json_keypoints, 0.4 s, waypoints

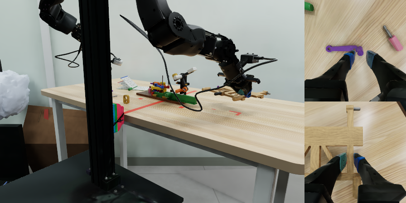R 360 -343 71, 59 -27 -76, -42 -91 -1, 12. L 258 264 50, 17 -20 -97, -79 -62 -1, 22. Camera -400 -547 230, 75 61 -25, 63 -77 0
{"right": {"points": [288.8, -311.2, 162.5, 366.5, -328.7, 71.4, 353.1, -357.6, 71.0]}, "left": {"points": [237.0, 287.5, 165.7, 241.0, 250.7, 49.6, 274.1, 276.6, 50.2]}}

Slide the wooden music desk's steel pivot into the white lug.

{"right": {"points": [283.1, -321.1, 210.3, 361.6, -339.3, 120.8, 354.5, -358.0, 120.6]}, "left": {"points": [236.2, 288.0, 165.5, 240.9, 251.4, 49.4, 273.5, 277.0, 50.0]}}
